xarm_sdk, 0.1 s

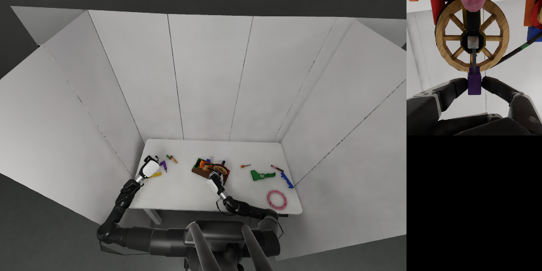R 445 -63 150, 92 -40 -2, 40 91 5, 15, tips -7 132 175, -5 168 175, -9 119 109, -35 125 113, -59 129 105. L 497 380 228, 91 24 -33, 34 -90 29, 33, tips 8 122 181, 8 178 179, 12 121 112, 39 124 115, 64 129 106. Camera -107 55 1200, 64 -1 -77, 1 -100 1
right.set_servo_cartesian([445.1, -62.7, 149.6, 113.8, 86.9, 90.1])
right.set_gripper_position(124)
right.move_thumb(-6.9, 131.6, 175.0)
right.move_index(-5.2, 168.2, 175.3)
right.move_middle(-8.9, 118.8, 108.6)
right.move_ring(-34.6, 125.1, 113.1)
right.move_little(-58.7, 128.8, 105.4)
left.set_servo_cartesian([496.5, 380.0, 228.4, 138.9, -64.2, 58.7])
left.set_gripper_position(266)
left.move_thumb(8.1, 121.9, 181.0)
left.move_index(8.1, 177.6, 179.1)
left.move_middle(11.8, 121.4, 112.0)
left.move_ring(38.9, 124.4, 115.2)
left.move_little(64.0, 129.1, 105.8)

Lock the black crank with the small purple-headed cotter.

right.set_servo_cartesian([445.3, -61.8, 145.9, 111.4, 87.0, 87.5])
right.set_gripper_position(0)
right.move_thumb(-7.0, 131.2, 175.1)
right.move_middle(-8.9, 118.8, 108.4)
right.move_ring(-34.5, 125.1, 112.9)
left.set_servo_cartesian([496.6, 379.9, 228.6, 138.8, -64.2, 58.7])
left.set_gripper_position(313)
left.move_thumb(8.0, 122.2, 180.9)
left.move_index(8.0, 177.0, 179.0)
